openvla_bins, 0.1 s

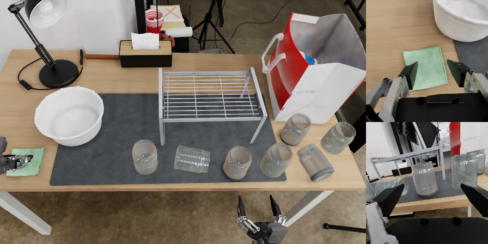R 213 216 815, -10 -83 54, 96 5 26, 101. L -510 110 877, 2 -7 100, 100 2 -2, 57. Camera 857, 4 -58 -81

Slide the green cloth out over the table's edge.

128 128 128 128 128 128 255 126 124 133 123 124 126 140
